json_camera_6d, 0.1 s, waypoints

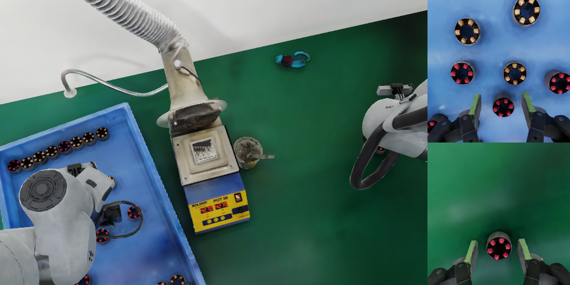R 453 9 1007, -2 36 93, 100 -7 4, 60. L -273 198 873, -5 37 93, 96 -24 15, 61. Camera 893, 0 -51 -86
{"right": {"position": [0.453, 0.009, 1.007], "rotation": [-0.081, -0.932, 0.354, 0.997, -0.069, 0.045], "gripper": 0.060}, "left": {"position": [-0.273, 0.198, 0.873], "rotation": [-0.276, -0.898, 0.343, 0.960, -0.237, 0.151], "gripper": 0.061}}

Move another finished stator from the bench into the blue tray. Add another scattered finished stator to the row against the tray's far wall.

{"right": {"position": [0.453, 0.010, 1.007], "rotation": [-0.081, -0.932, 0.354, 0.997, -0.070, 0.044], "gripper": 0.061}, "left": {"position": [-0.266, 0.224, 0.880], "rotation": [-0.252, -0.907, 0.336, 0.967, -0.220, 0.133], "gripper": 0.060}}
